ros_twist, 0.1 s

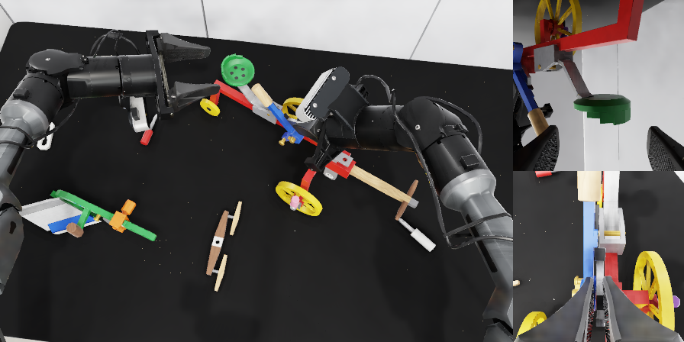R 437 -50 146, 32 63 -71, 89 -45 0, 5. L 501 107 172, 31 -92 -25, 95 31 2, 61. Camera 103 -8 800, 36 3 -93, 9 -100 0

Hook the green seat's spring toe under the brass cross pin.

right_twist: {linear: {x: 0.000, y: 0.001, z: 0.059}, angular: {x: 0.00, y: -0.01, z: -0.03}}
right_gripper: {position: 0.000}
left_twist: {linear: {x: 0.004, y: 0.104, z: 0.002}, angular: {x: 0.16, y: 0.01, z: 0.19}}
left_gripper: {position: 0.060}
